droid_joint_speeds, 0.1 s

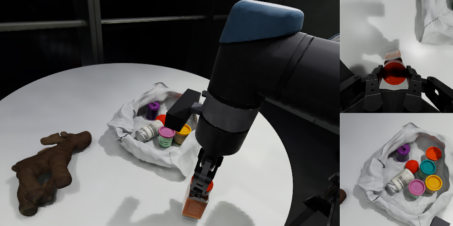R joints -174 -77 127 -140 -90 -15, 434 180 121, 0 1 -100, 35 -94 0, 41. Camera 342 420 438, 52 -63 -58, -70 -70 13

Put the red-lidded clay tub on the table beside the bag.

[0.00, 0.04, 0.01, -0.04, 0.00, 0.01, 0.26]
